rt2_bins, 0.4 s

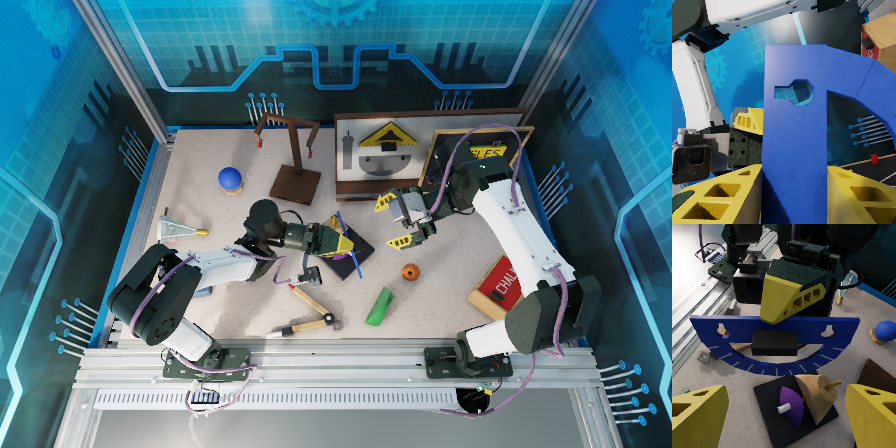R 221 -103 291, -12 86 -50, 89 32 33, 64. L 198 -26 243, -22 -98 2, 34 -10 -94, 32. Camera -158 -4 961, 50 0 -87, -1 -100 -1

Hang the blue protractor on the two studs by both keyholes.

0 128 128 128 129 127 128 78 128 128 128 128 127 128 197
